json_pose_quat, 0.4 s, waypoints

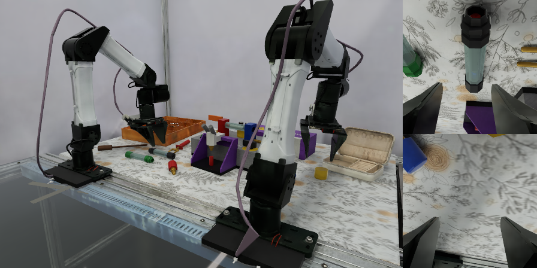R 301 -347 98, 5 8 -100, 29 -96 -6, 61. L 251 216 57, -3 -11 -99, 100 -7 -3, 49. Camera -482 -471 350, 81 53 -26, 55 -84 -1
{"right": {"position": [0.301, -0.347, 0.098], "rotation": [0.035, -0.988, -0.143, -0.032], "gripper": 0.061}, "left": {"position": [0.251, 0.216, 0.057], "rotation": [0.030, 0.728, 0.683, -0.051], "gripper": 0.049}}

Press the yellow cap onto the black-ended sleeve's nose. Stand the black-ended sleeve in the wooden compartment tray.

{"right": {"position": [0.345, -0.351, 0.083], "rotation": [0.007, -0.995, -0.097, -0.012]}, "left": {"position": [0.259, 0.214, 0.064], "rotation": [0.035, 0.726, 0.686, -0.036], "gripper": 0.047}}
